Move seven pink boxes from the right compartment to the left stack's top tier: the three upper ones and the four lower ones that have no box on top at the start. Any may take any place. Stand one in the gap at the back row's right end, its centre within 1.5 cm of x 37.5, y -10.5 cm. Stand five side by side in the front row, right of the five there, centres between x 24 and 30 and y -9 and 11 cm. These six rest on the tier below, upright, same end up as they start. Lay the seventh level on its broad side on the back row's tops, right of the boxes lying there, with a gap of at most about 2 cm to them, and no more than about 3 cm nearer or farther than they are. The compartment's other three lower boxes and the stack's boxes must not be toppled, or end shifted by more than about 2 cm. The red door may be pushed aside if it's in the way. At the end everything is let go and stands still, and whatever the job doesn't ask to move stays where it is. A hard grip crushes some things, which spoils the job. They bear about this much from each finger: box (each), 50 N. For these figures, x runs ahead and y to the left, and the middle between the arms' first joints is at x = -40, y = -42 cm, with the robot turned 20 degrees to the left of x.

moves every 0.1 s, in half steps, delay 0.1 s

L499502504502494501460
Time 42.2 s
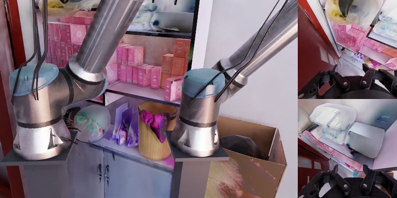C521 R520489486493585551600503510088 L406492472494587549599500514088

L497502507505486504460
L491508518512466507460
L485510526519448512490
L475514535527426518460
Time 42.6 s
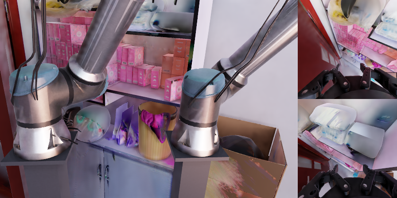C521 R520489486493585551600503510088 L406493473488586550598501522059

L466516540534412522460
L453516542537400526460
L442516541541396527460
L423514536541394532464
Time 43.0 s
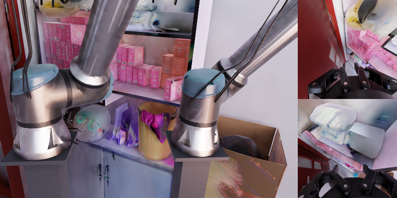C521 R520489486493585551600503510088 L401495477465579551585505552029

L406510529540394534478
L381506517533400535491
L360502504529406535493
L341500494522412537500
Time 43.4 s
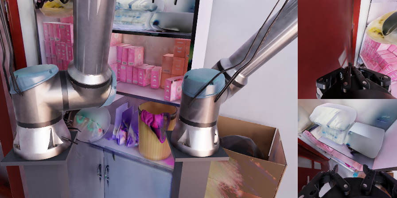C521 R520489486493585551600503510088 L388496481431563537550504587000

L325498486517416537500
L334498485514424534500
L347496484513432531500
L379498486510448523500
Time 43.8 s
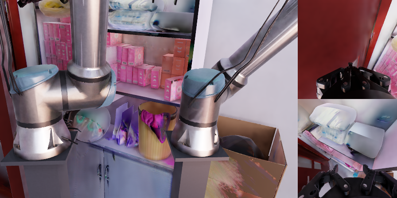C521 R520489486493585551600503510088 L368496479414550514518502598000

L408498487508462518500
L434498488504476512500
L451498489501486507500
L462498487500492504500
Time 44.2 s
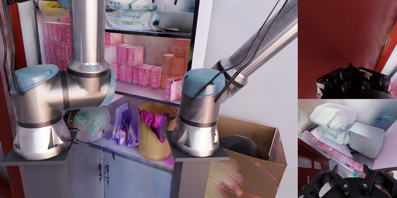C521 R520489486493585551600503510088 L358496478410543503503500600000

L468498487
L473498487
L475500488
L475502488
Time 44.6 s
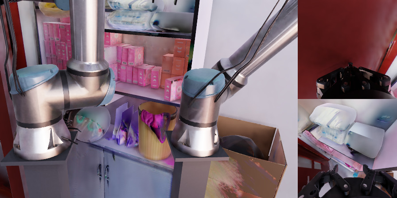C521 R520489486493585551600503510088 L354496476409542501501500600000

L475502488
L469502485
L465502484501502498500
L456502480
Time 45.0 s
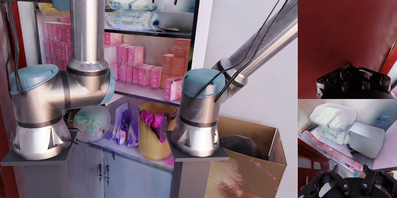C521 R520489486493585551600503510088 L350496475409542501501500600000

L447502477500504500500
L438500473
L432500471500504500500
L429500472500506500500
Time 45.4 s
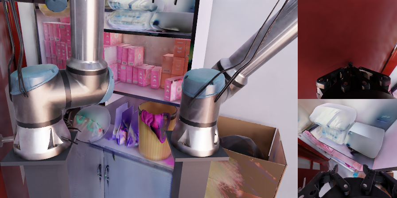C521 R520489486493585551600503510088 L345496472409542502502500600000

L427500473500506500500
L424500474500508500500
L424500476500510500500
L423500478500510500500
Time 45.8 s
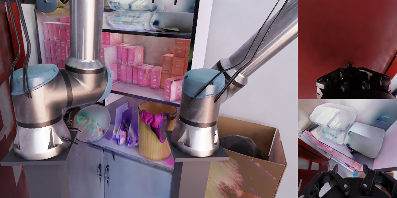C521 R520489486493585551600503510088 L335496469410542505505500600000

L422500479500512500500
L429500482500510500500
L437502485500510500500
L457502489500506500500
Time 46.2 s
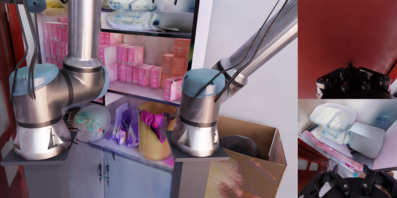C521 R520489486493585551600503510088 L327496467410542508509500600000

L473500493
L484500496
L492500499
L496500500
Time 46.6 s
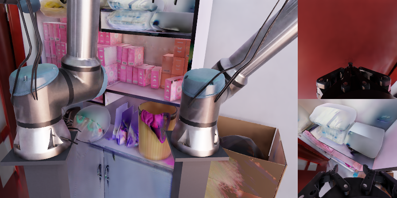C521 R520489486493585551600503510088 L323496465410543510511500599000

hold
hold
hold
hold
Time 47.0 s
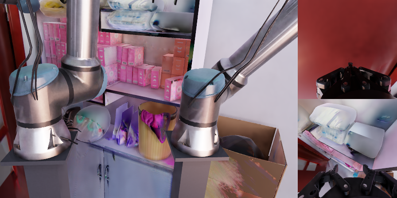C521 R520489486493585551600503510088 L323496466410542510511500599000

hold
hold
hold
hold
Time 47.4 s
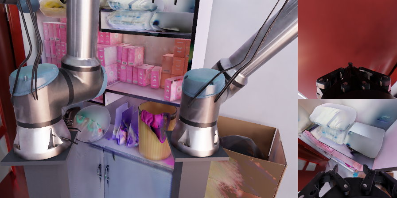C521 R520489486493585551600503510088 L323496466410542510511500599000

hold
hold
hold
hold
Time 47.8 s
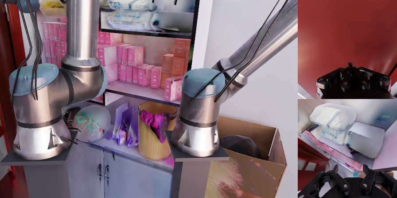C521 R520489486493585551600503510088 L323496466410542510511500599000

hold
hold
hold
hold
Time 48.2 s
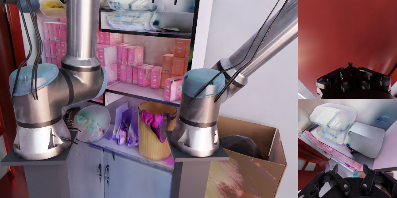C521 R520489486493585551600503510088 L323496466410542510511500599000

hold
hold
L512500498
L523500496
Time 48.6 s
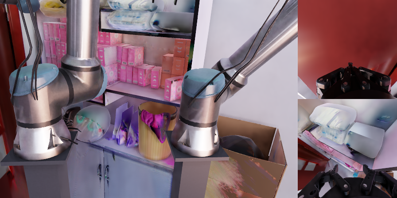C521 R520489486493585551600503510088 L323496466410542510511500599000

L556506501499506502500
L586510506499510502500
L625524527500522504500
L656534546500532504500
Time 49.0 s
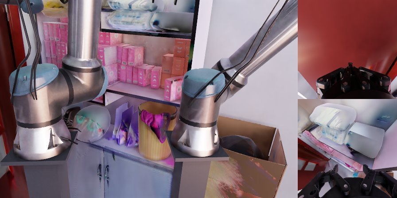C521 R520489486493585551600503510088 L328497466410542512513500599000

L681548569501544507500
L697558584503552510500
L706566598503560510540
L710572606504564510540
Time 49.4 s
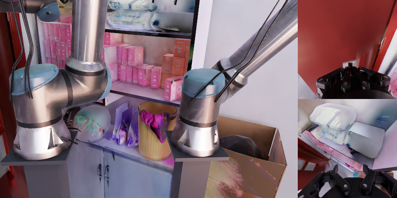C521 R520489486493585551600503510088 L348502473412540526529500596000

L712574611504566510540
L711576613505568509540
L712580616505568509540
L712580616507570509527
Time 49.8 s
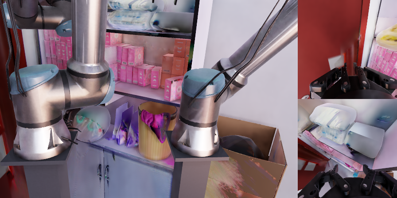C521 R520489486493585551600503510088 L377511489423535553556500583040

L712580616508570507515
L713580614508570507515
L713580614508570507500
L713580614508570507500
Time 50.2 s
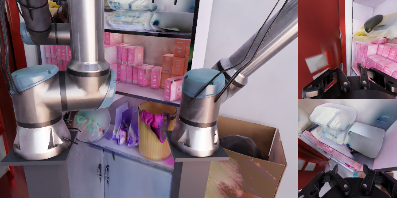C521 R520489486493585551600503510088 L398520501438531572575500566055

L713580614509570506500
L713580614509570506500
L715578614509570504500
L715578614511570504500
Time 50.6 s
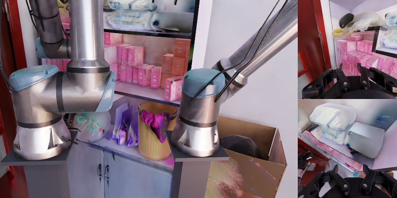C521 R520489486493585551600503510088 L427530517463527589593500538055

L715578614512570503500
L713580614512570503500
L710578610510570502500
L704578608510568502500
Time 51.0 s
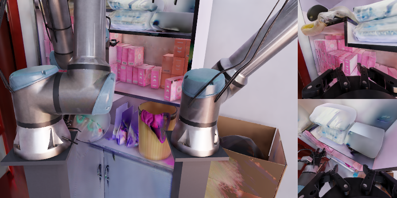C521 R520489486493585551600503510088 L452540531491522597600500510055

L682570595509560499500
L660562584509554499500
L624548563506540500500
L593536548504530500500
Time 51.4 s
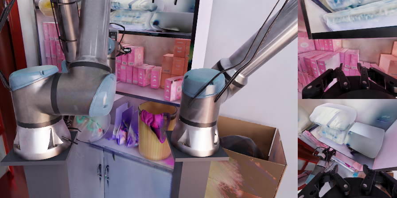C521 R520489486493585551600503510088 L471547541512519597599500488055

L559522530502520501500
L534514518502512501500
L518508509502506501500
L509506504
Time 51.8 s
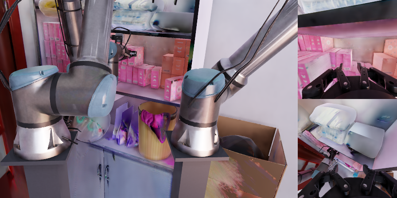C521 R520489486493585551600503510088 L480550546522518596597500478055

L506502502
hold
hold
hold
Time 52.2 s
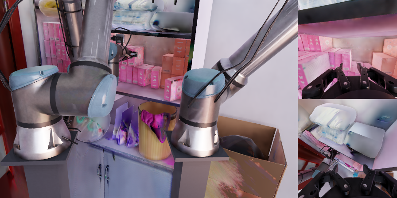C521 R520489486493585551600503510088 L481550546523517596597500477055

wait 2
L497508507501500498500
L497514514503500497500
L492534536510502496500
L490552556517502496500
L493558577519502495500
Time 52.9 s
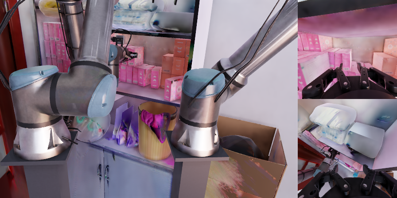C521 R520489486493585551600503510088 L481553549523514596597500477055

L498560592519502495500
L503546590515502495500
L508532583510502497500
L509518568505502498500
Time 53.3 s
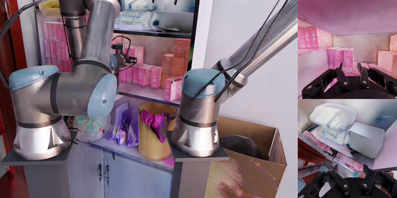C521 R520489486493585551600503510088 L481559559524507597597500476055

L509510558
L511506548
L510504539
L516502526
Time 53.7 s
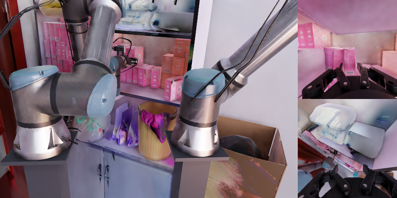C521 R520489486493585551600503510088 L482560565525506597597500475055

L523502513
L529500503
L535500499
L531500504
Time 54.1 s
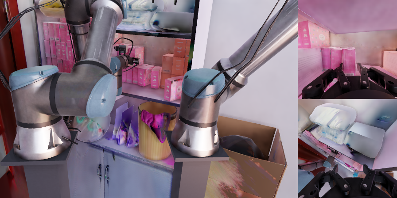C521 R520489486493585551600503510088 L484560568525505597597500475055

L523502512
L514502512500500500460
L509502510500500500460
L505500504500500500460
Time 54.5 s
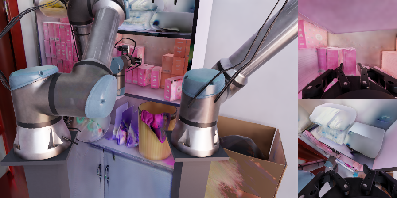C521 R520489486493585551600503510088 L487560568525505597597500475055

hold
L499496497500500500460
L500492496500500500461
L499488493500500500461
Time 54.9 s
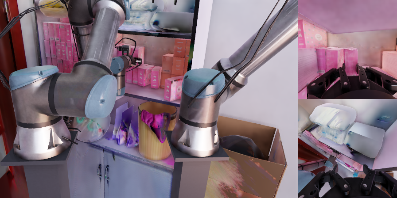C521 R520489486493585551600503510088 L487560569525505597597500475039

L497484490500500500461
L499484491
L499486493
L500490496
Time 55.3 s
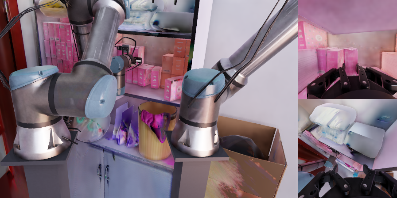C521 R520489486493585551600503510088 L487559568525505597597500475039

L499492497
L498494499
L498496499
L498496499
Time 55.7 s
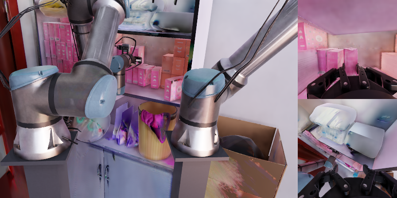C521 R520489486493585551600503510088 L487559567525505597597500475039

hold
hold
hold
hold
